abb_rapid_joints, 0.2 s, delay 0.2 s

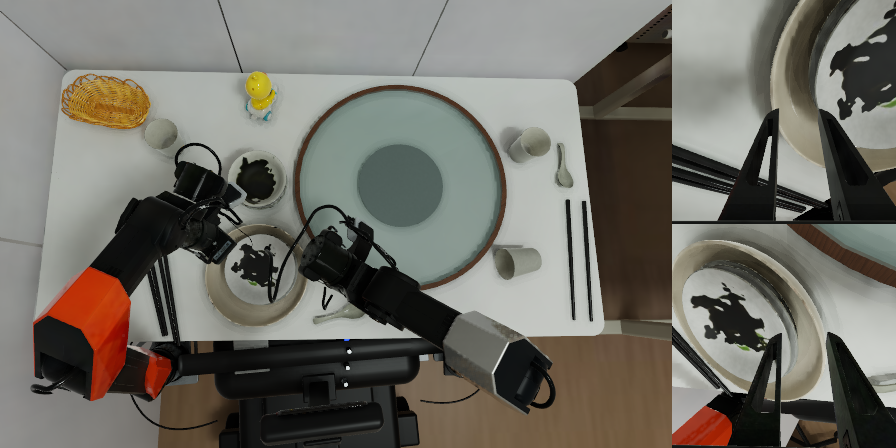R joints 60 108 -81 36 1 87, 201 3 91, 23 39 -89, -43 -78 -45, 24. L joints -25 107 -81 61 -9 17, 252 195 83, 1 -15 -99, -65 -75 11, 24. Camera 150 7 853, 17 -5 -98, -1 -100 5
T_ROB_R: MoveAbsJ [59.5,108.5,-81.2,36.3,1.0,86.9], vmax, fine, tool0;
T_ROB_R: g_MoveTo 24.2;
T_ROB_L: MoveAbsJ [-25.5,106.5,-81.0,60.7,-8.9,16.9], vmax, fine, tool0;
T_ROB_L: g_MoveTo 23.7;

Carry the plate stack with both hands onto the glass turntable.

T_ROB_R: MoveAbsJ [65.8,109.5,-76.5,32.9,1.4,86.5], vmax, fine, tool0;
T_ROB_R: g_MoveTo 25.5;
T_ROB_L: MoveAbsJ [-19.6,105.7,-76.6,60.5,-14.4,15.8], vmax, fine, tool0;
T_ROB_L: g_MoveTo 24.5;
